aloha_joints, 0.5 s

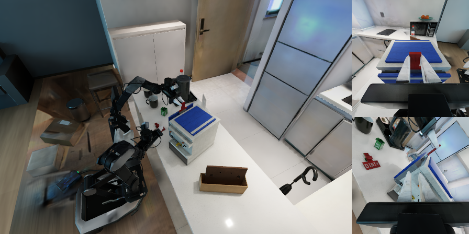R joints 38 79 -14 -59 4 -47, 265 -128 255, 74 65 -14, 54 -47 70, 19. L joints -32 125 -105 -15 -41 6, 452 -39 331, 32 -94 -8, -95 -32 1, 28. Camera 87 -825 1055, 27 66 -70, 93 -38 0
[-0.551, 2.183, -1.835, -0.267, -0.720, 0.102, 0.27, 0.657, 1.373, -0.244, -1.033, 0.063, -0.828, 0.19]

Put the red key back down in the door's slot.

[-0.553, 2.186, -1.787, -0.323, -0.719, 0.105, 0.00, 0.657, 1.373, -0.244, -1.033, 0.063, -0.828, 0.18]
